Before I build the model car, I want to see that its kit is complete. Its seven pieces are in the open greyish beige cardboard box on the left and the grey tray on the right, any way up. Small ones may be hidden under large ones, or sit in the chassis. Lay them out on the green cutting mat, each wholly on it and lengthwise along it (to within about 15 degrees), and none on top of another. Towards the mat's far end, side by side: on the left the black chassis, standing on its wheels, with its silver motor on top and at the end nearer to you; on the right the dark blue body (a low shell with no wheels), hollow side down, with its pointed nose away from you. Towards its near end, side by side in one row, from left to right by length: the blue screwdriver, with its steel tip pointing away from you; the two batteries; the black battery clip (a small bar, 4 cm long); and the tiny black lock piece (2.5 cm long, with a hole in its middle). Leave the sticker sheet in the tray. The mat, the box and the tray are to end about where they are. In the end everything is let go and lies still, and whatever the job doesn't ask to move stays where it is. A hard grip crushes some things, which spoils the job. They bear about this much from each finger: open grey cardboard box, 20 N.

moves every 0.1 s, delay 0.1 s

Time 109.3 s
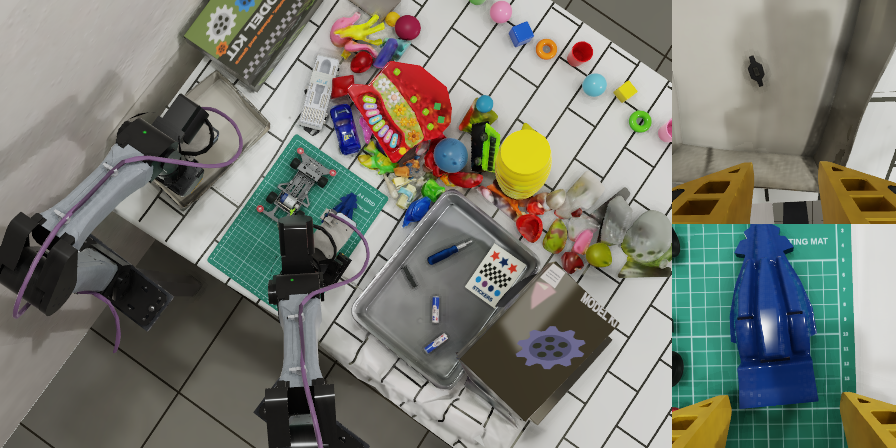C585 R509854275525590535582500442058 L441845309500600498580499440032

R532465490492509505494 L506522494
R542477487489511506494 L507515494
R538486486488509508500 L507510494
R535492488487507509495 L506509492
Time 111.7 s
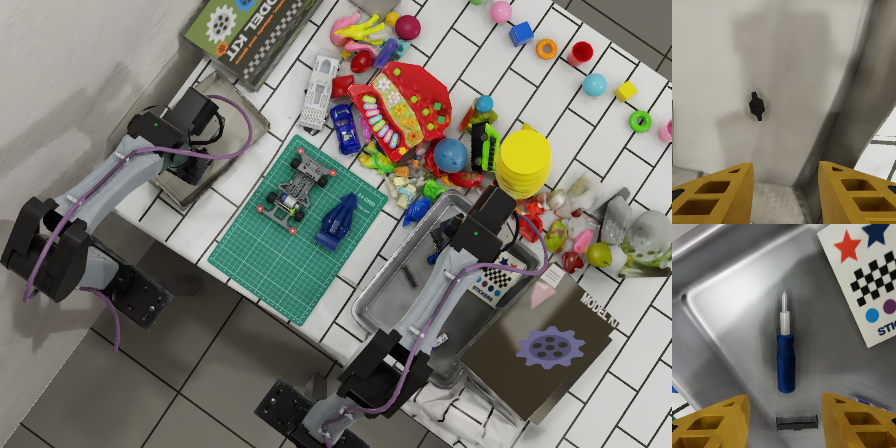C585 R565846271504600501543500410036 L445846315503600501587498450032

R496500495499499504500 L497498504496487501500
R497500497 L497499503496488501500
R497500499 L497499502497489501500
L498500502497489501500
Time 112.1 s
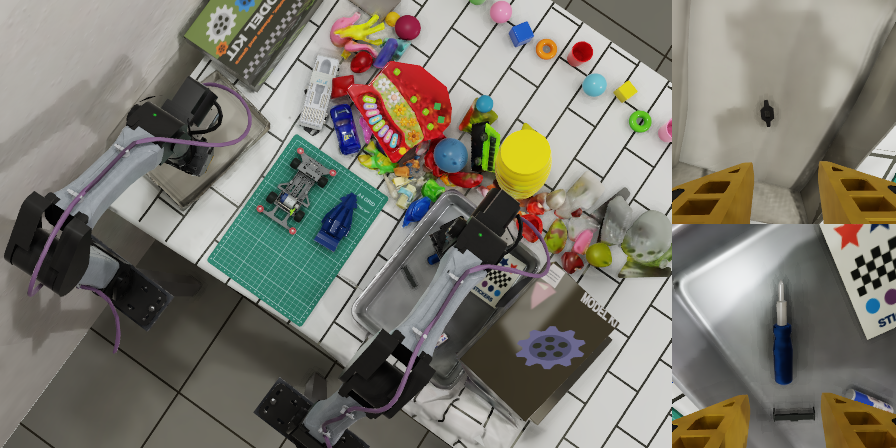C585 R564846270500600501543501410036 L445845317503600501591498458032

L498499503496489501500
L498501502496491501500
L497502499497493501500
L497503495497495501500
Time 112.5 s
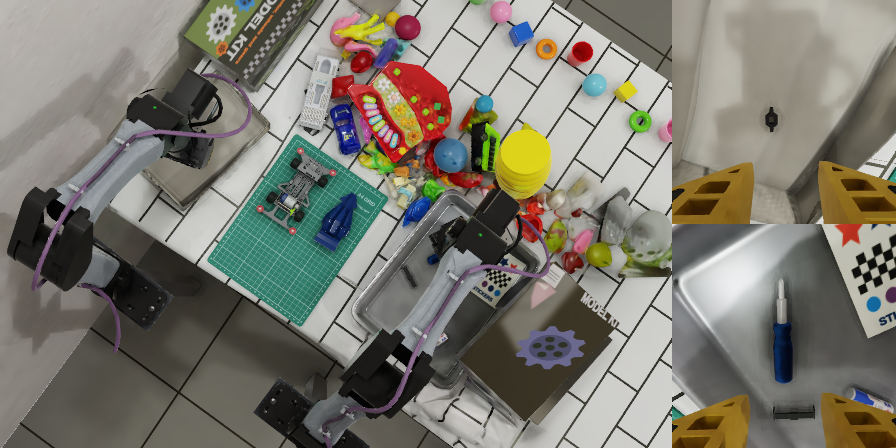C585 R564846270499600500543501410036 L446844320502600501594498465032

L497504495497496501500
L497504495497497501500
L497504495497497501500
L497503495497498501500
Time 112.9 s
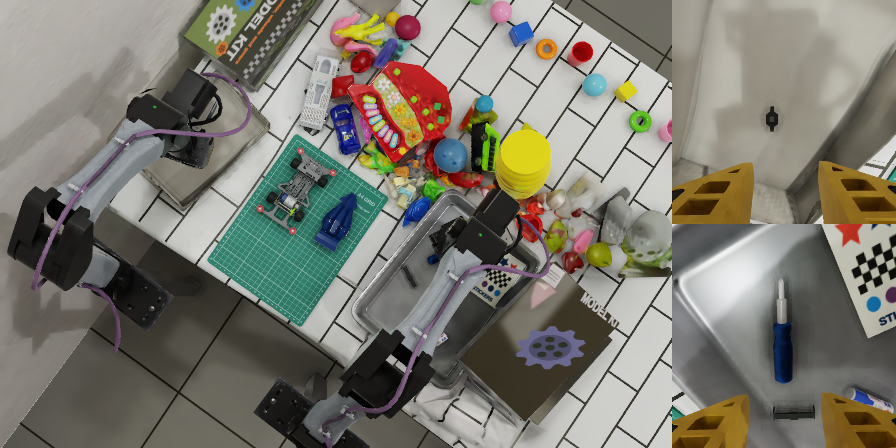C585 R564846270499600500543501410036 L445844320502600501594498467032

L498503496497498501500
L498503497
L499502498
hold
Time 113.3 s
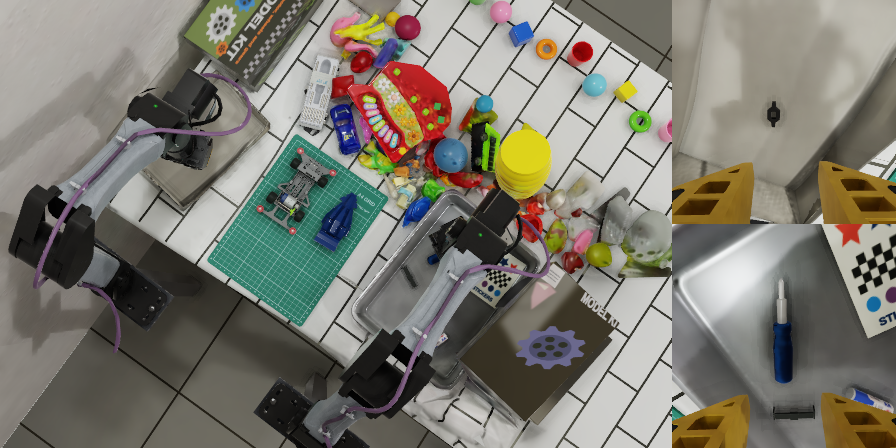C585 R564846270499600500543501410036 L445844319501600499595499469032

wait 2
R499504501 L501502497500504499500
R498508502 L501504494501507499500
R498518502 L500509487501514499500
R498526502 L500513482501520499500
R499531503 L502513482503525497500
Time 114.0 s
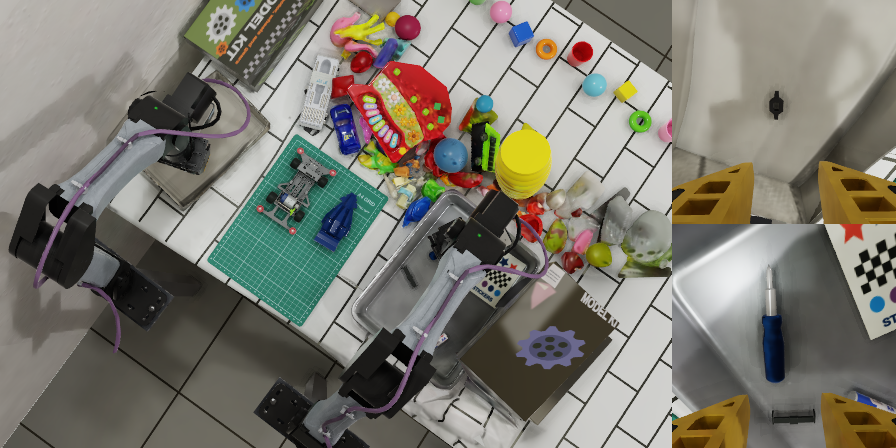C585 R564848269499600500543501410036 L443847315498600495594500466032

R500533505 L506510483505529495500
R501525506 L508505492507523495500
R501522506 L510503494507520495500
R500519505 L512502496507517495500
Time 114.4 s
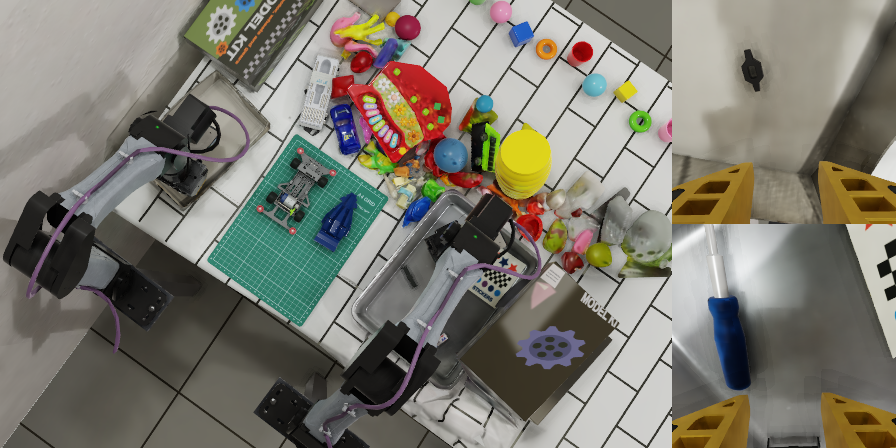C585 R563855269499600500543500410036 L441851308497600493586499449032

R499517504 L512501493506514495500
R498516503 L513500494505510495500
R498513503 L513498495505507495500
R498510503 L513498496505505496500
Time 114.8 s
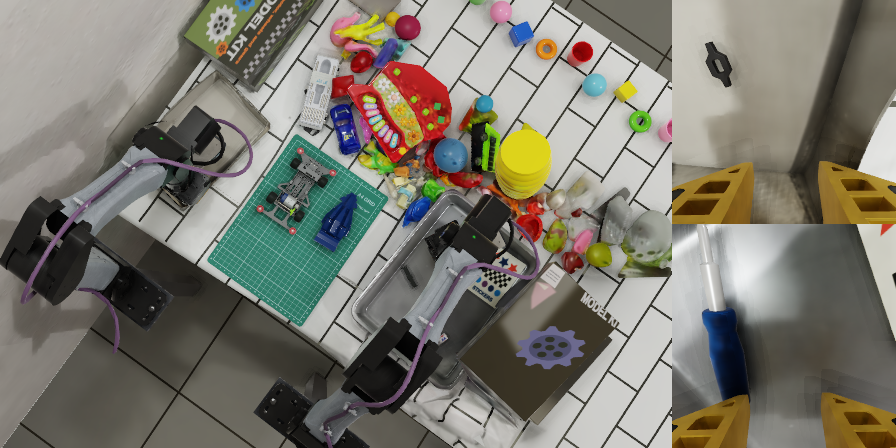C585 R564858270500600501543501410036 L443853305497600494580499440032

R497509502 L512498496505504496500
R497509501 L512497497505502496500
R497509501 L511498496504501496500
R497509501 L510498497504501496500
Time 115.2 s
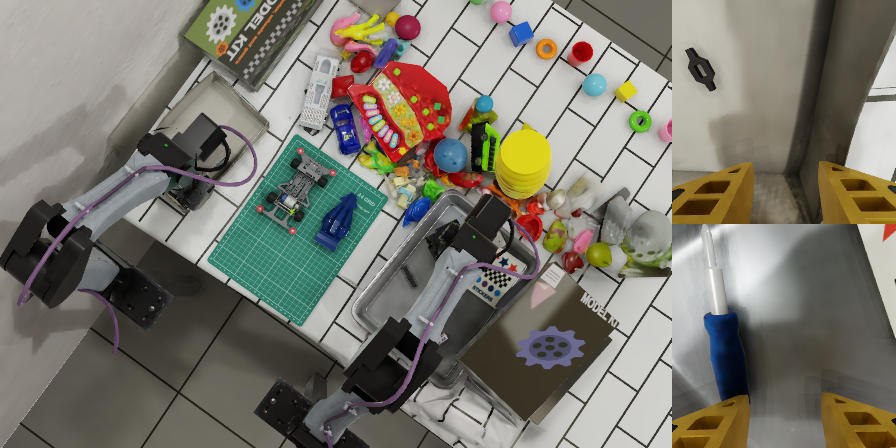C585 R564858270500600502543501410036 L445853303497600495578499438032

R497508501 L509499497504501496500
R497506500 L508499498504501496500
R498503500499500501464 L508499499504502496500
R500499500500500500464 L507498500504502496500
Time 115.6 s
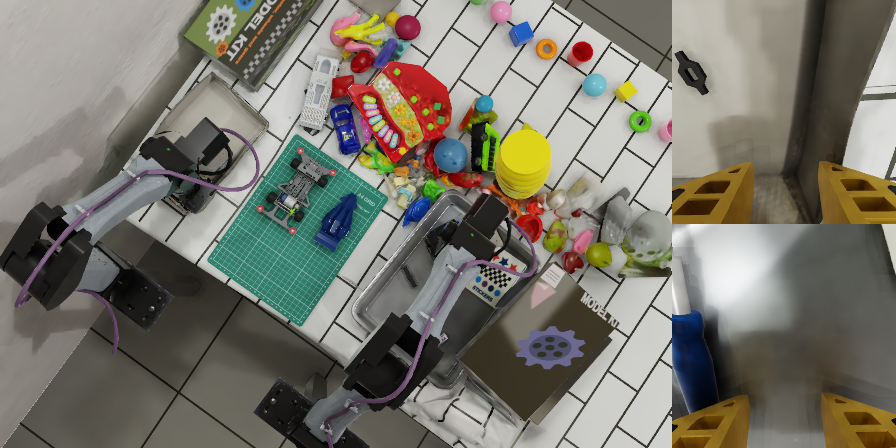C585 R564861270500600500543500410026 L445853302498600495578499438032

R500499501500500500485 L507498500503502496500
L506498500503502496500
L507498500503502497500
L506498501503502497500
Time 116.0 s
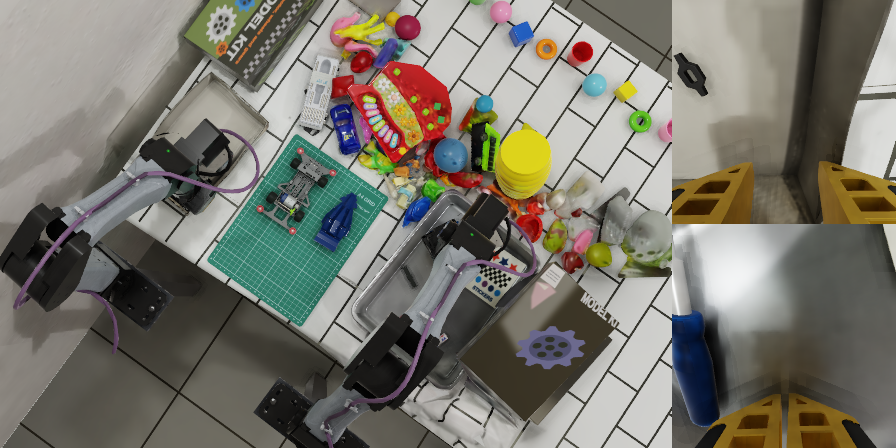C585 R563861270499600501543501410000 L446853302498600496578499438032

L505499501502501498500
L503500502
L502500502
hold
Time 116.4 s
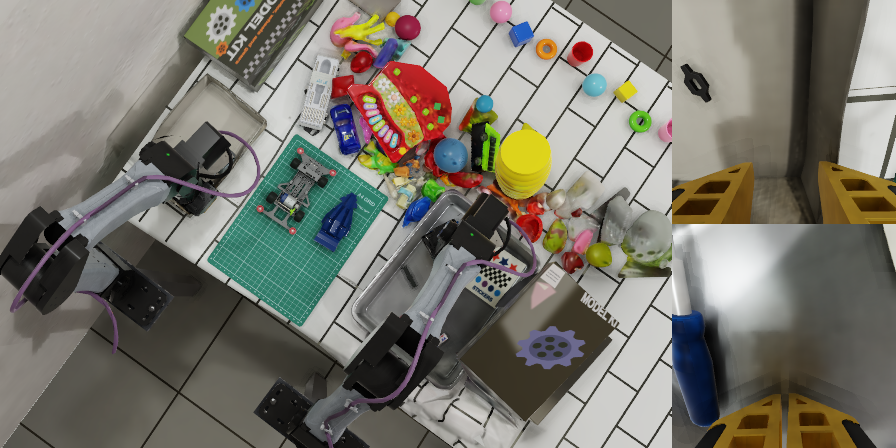C585 R563861270499600501543501410000 L447852302500600498577499437032

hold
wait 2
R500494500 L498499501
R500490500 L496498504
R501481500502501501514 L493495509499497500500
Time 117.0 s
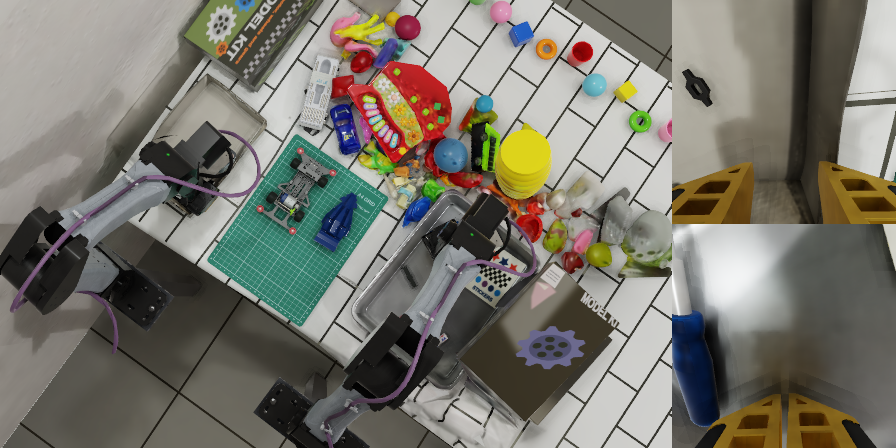C585 R563861270499600500543501410000 L447852302501600499577499437032

R503473501504502502507 L492492514499495500500
R505468504509504504510 L491488521499490500500
R505464507514505506500 L493485525499487500500
R504469505513505505500 L495489517498490501500
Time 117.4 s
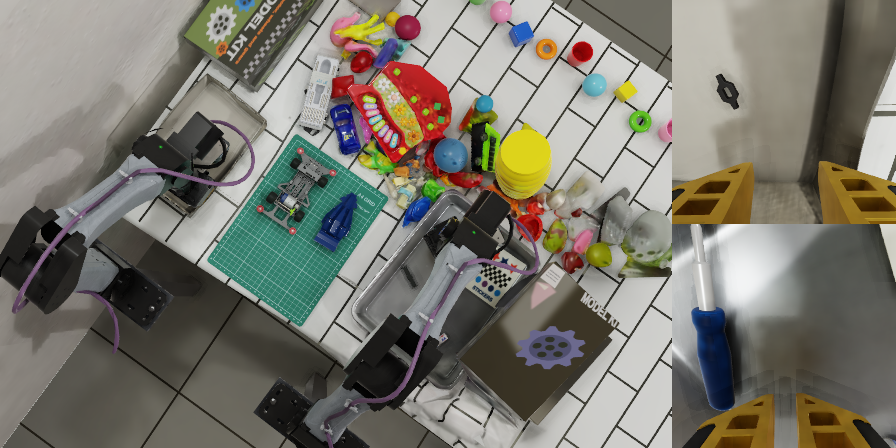C585 R563858272497600503543504410010 L445850307502600501582498443032

R506468506515505505512 L494493512496488502500
R506465510517505504512 L493494509495487503500
R506464512519505503507 L494493512495486502500
R507466511516504501500 L495494509496489502500
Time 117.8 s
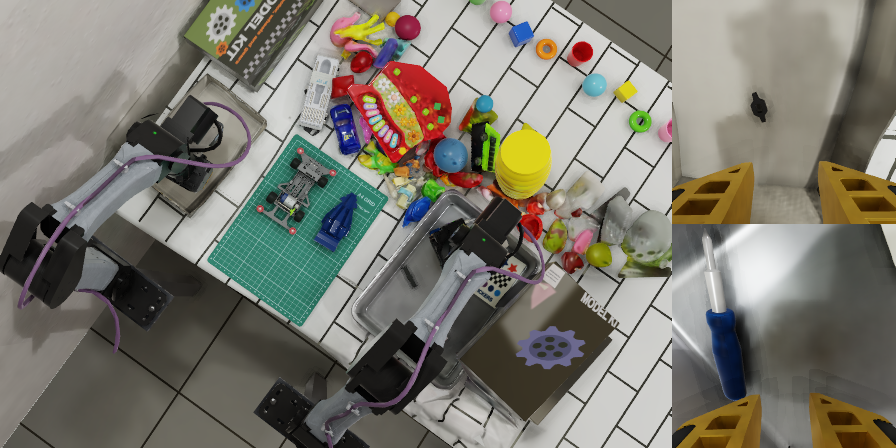C585 R563856272491599509538512409023 L445848311503600502587498450032

R508468511516503500509 L495495507496490502500
R507472510515503500509 L495497505495491502500
R508472510516503500505 L495496507496490502500
R509471510516503500500 L495496508496490502500
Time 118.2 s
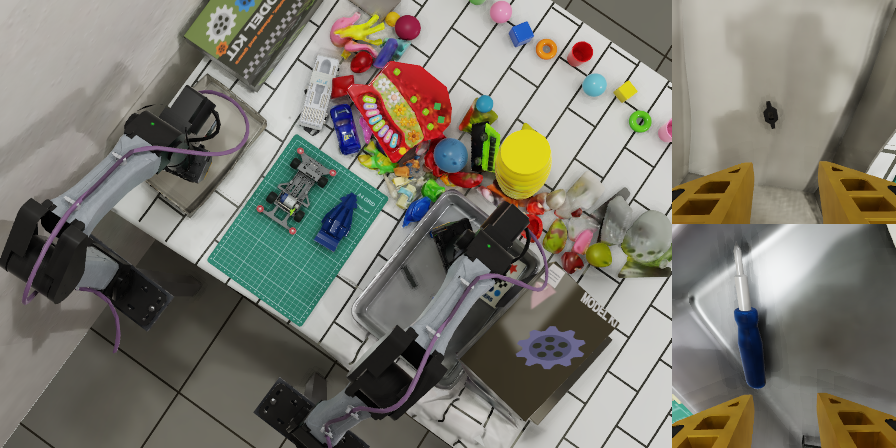C585 R563853275486597519534523409031 L445846315503600502592498460032

R508473508514503499500 L495497505496492502500
R507475507514502499500 L495497505496493502500
R506475507513502499500 L494497505496493502500
R505476505512502499500 L495498504496494502500
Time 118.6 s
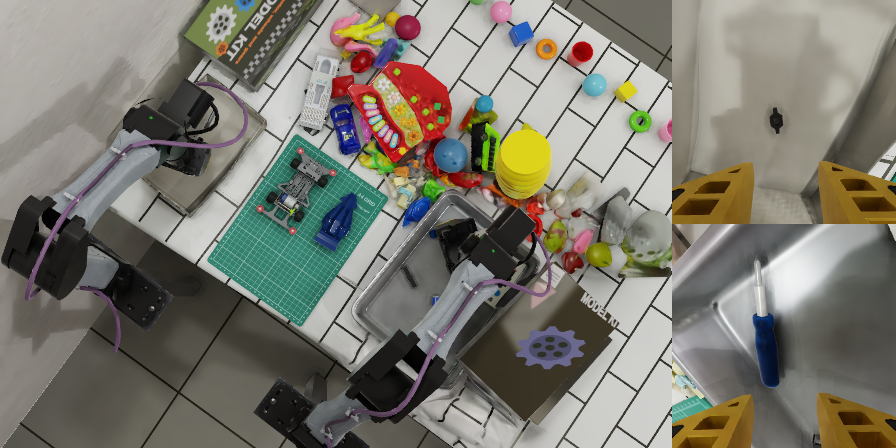C585 R564851276485596525532529410031 L444845317503600502594498465032

R506477504510502498500 L495499502496496502500
R505478503509501497500 L496500500496497502500
R505479502508501497500 L496500500496498502500
R505479501508501497500 L496500500496498502500
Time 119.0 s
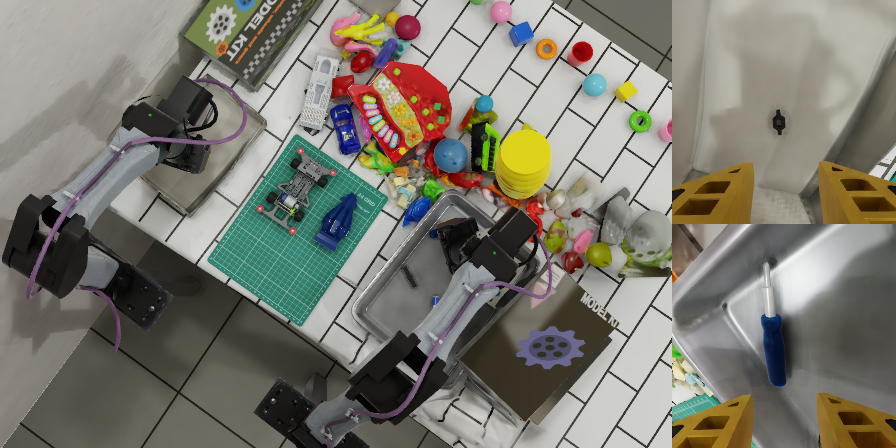C585 R564851277484594529531532411031 L444844318503600502595498468032

R505479501508501497500 L496500500496498502500
R506481502507501497500 L496500500497498502500
R505486502505500497500 L497500499
R502495502
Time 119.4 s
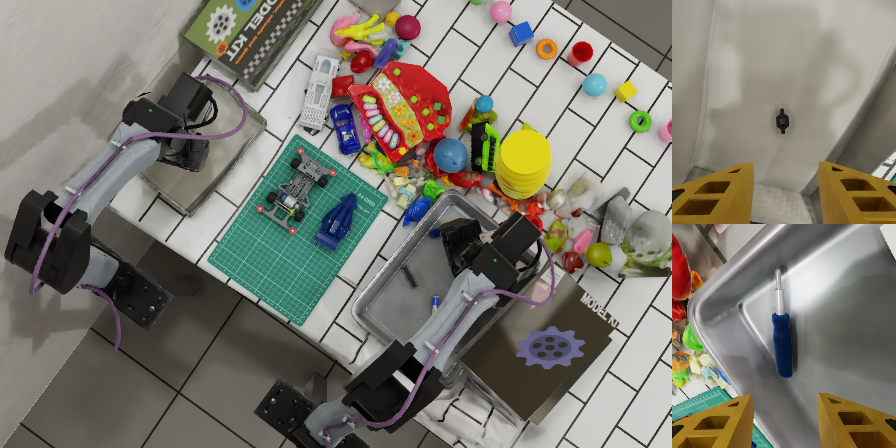C585 R565847277486593533530536412031 L443844318502600500595498470032

hold
R499503499
R499502499
R499502499
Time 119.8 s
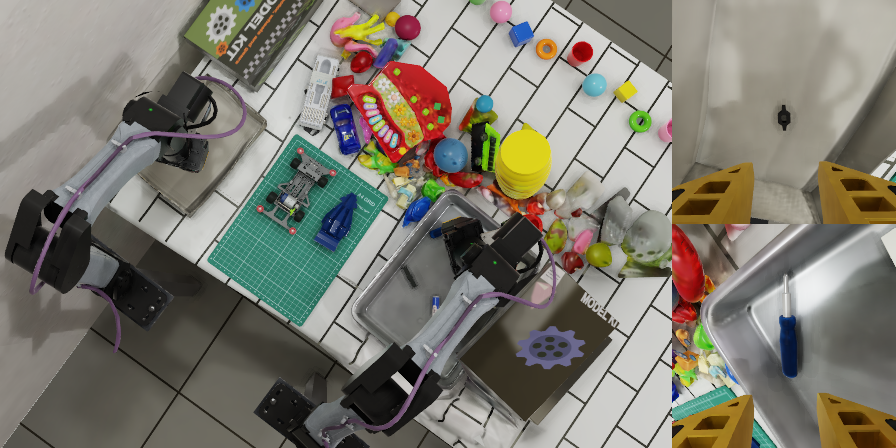C585 R566845278487593536531538413031 L443844318501600499596499470032

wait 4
R500504503499500498500 L500504501
R500508506498500496500 L500508501500499500500
R502514509497501492500 L500519502500498500500
R505519511495502488500 L500528502501497499500
R505520511495503488500 L500535502
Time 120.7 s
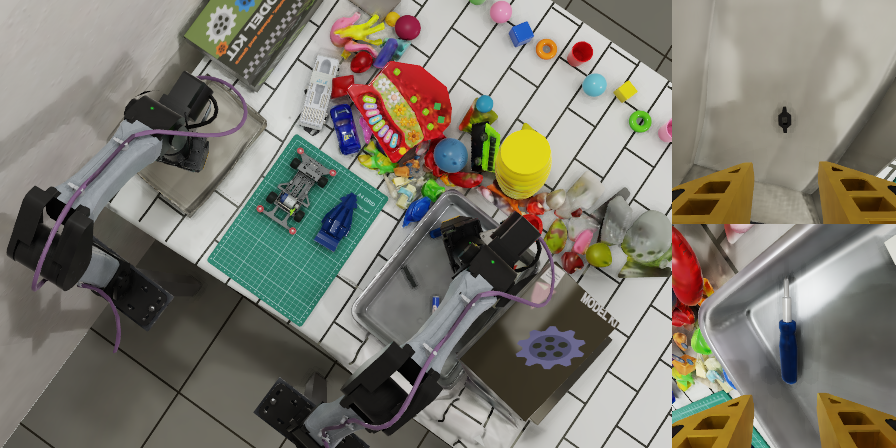C585 R566847279489593535532537413031 L443847318500600498596499472032

R507517510495503489500 L500536501
R509513506496504492500 L503530504502499498500
R509511502496504494500 L504525505503499498500
R506515501496503496500 L504518505503499498500
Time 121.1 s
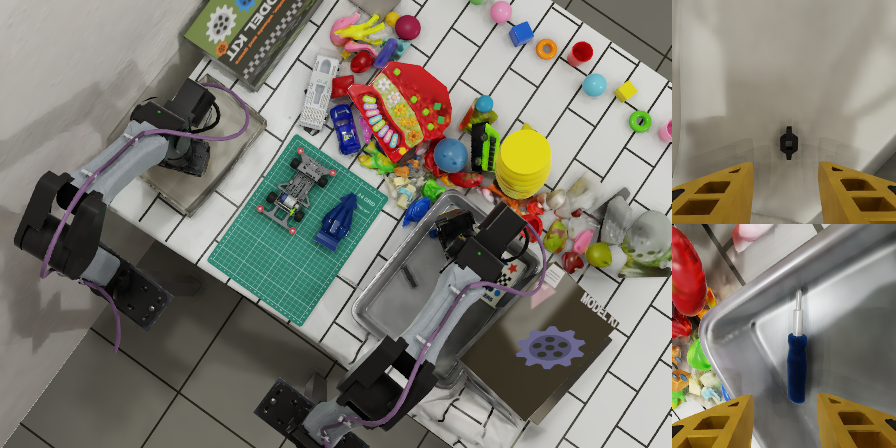C585 R566849282496594535535534413031 L442855317499600496596499473032

R504518502496503498500 L502514503503500498500
R502522503496502498500 L502510501
R502525503496502499500 L501508500
R501526502495502499500 L500507499
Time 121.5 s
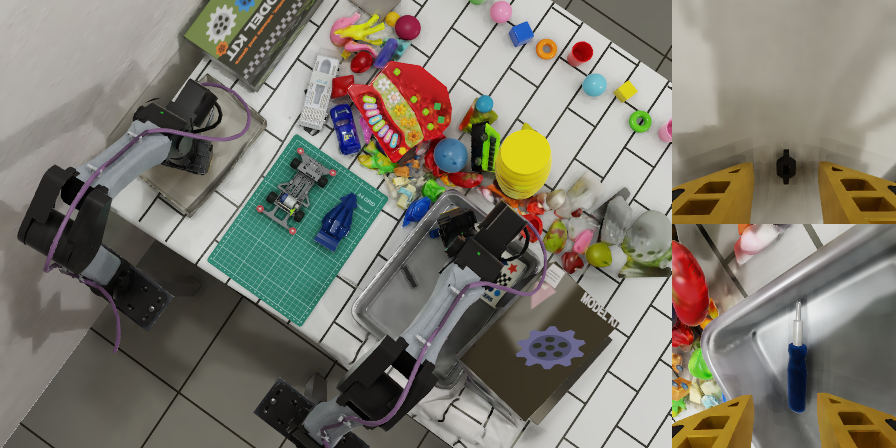C585 R567849282499593535535534412031 L443858318501600498597499474032

R501528501495502500500 L500507498
R501527500495502500500 L499507497
R501525500495502500500 L499507497
R500525499495502500500 L499506497
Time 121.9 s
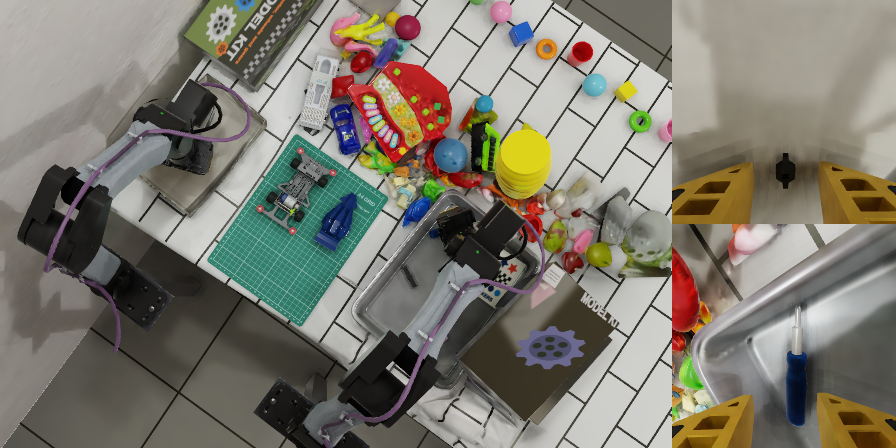C585 R567852283499593536535533413031 L443859318501600498596499474032

R500525499495502500500 L501503499
R500525499495502500500 L500503498
R500524499495502500500 L500503498
R500522499495502499500 L500503498
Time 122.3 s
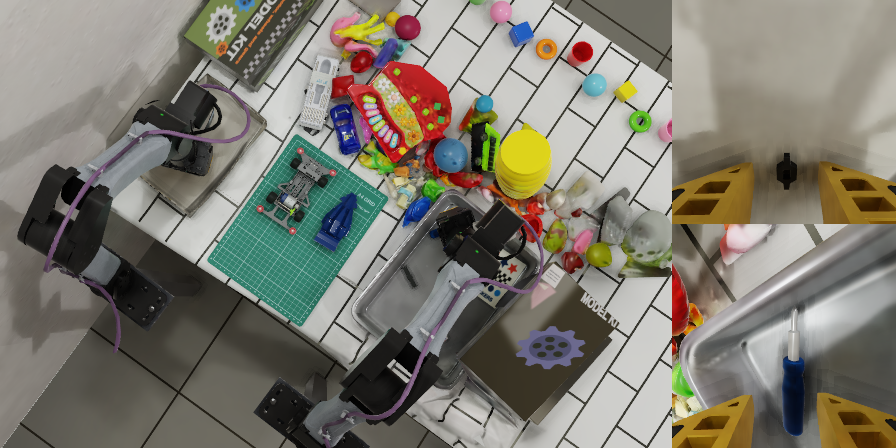C585 R568854283499593535535533412031 L443859318501600498597499474032

R500519499495502499500 L500503498
R500518499495502500500 L500503498
R500518499495502500500 L500503498
R500518498495502500500 L500503498
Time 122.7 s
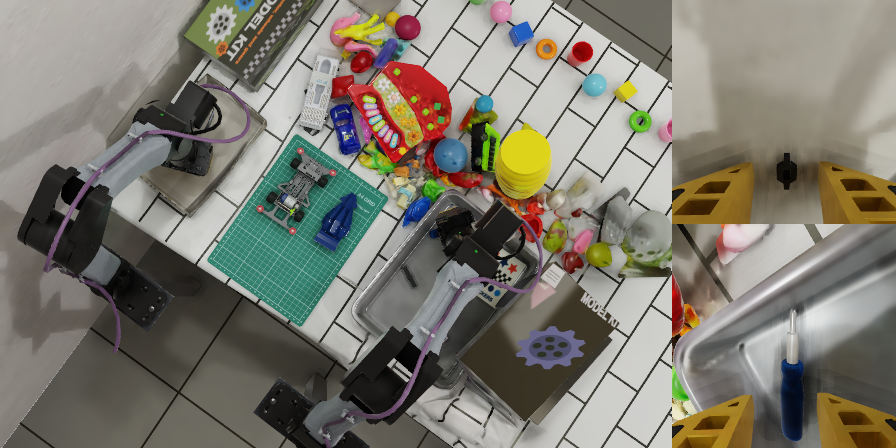C585 R568855283500594535535533412031 L443859318501600498597499474032

R500515499496502500500 L500503498
R501508499497501499469 L500503498500500500469
R502502500499501499469 L500503498500500500469
R501501499499500499486 L499500497499500500488
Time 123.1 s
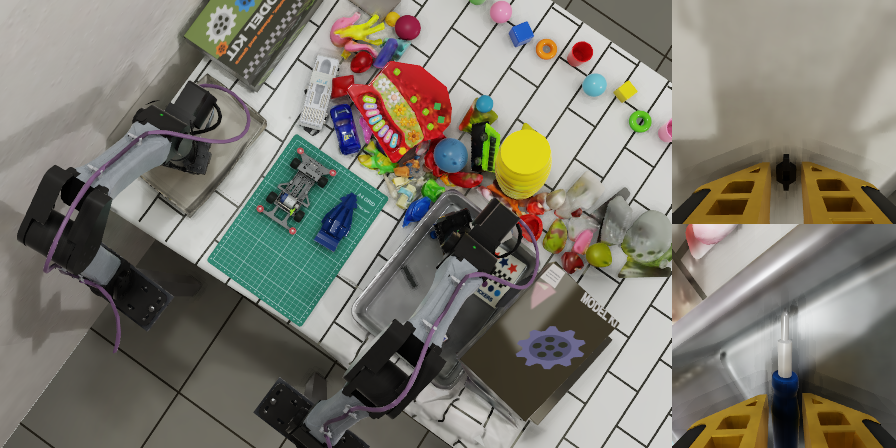C585 R567859283500595532534530411015 L443859318501600499596499474011

R500500500500500500486 L499500497499500500492
R500500500500500500486 L499500497499500500492
R500501500 L499500497499500500492
R500500500 L499500497
R501500500 L499500497
R500500500 L500500498
R500500500
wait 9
R501494497
R502488495
R501473491
R501458487
R497442484
R496426482
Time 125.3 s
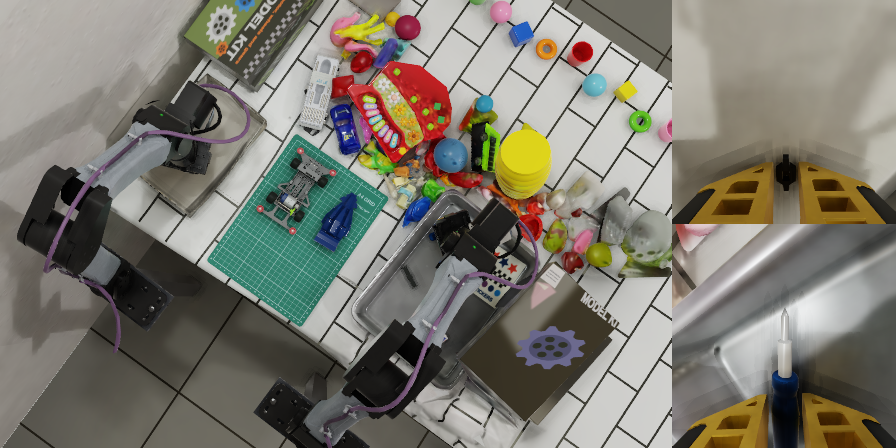C585 R566858281498596529533528410015 L443859318501600499596498474010

R486426486502497498490
R474435488500494498490
R472455489499494499490
R463469490497493500490
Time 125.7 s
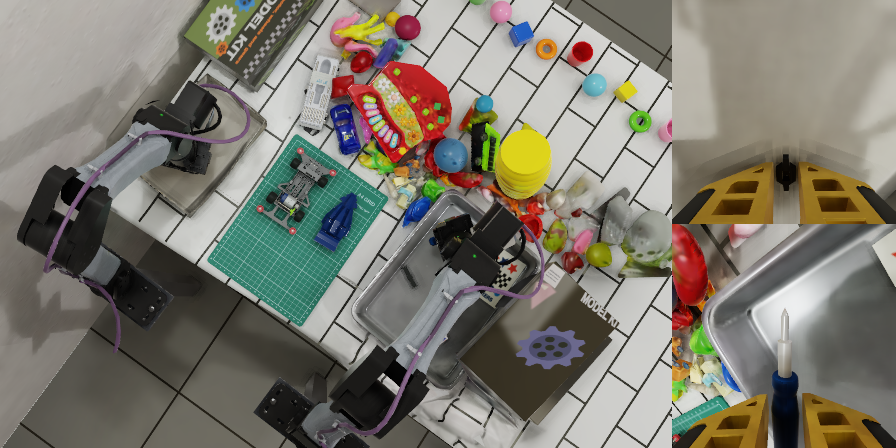C585 R563843278500595530534528410015 L443859318501600499596498474010

R457475492497492500490
R453478490497492500490
R450480489496492500490
R451482488496493500490
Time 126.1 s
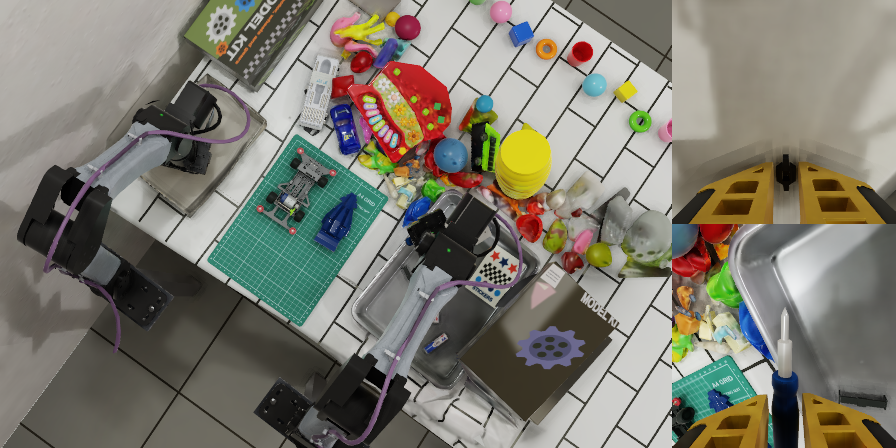C585 R553840279497596527541525413015 L443859318501600499596498474010

R454483488496494499490
R454485487496495499490
R454485486496495499490
R455486486497495499490
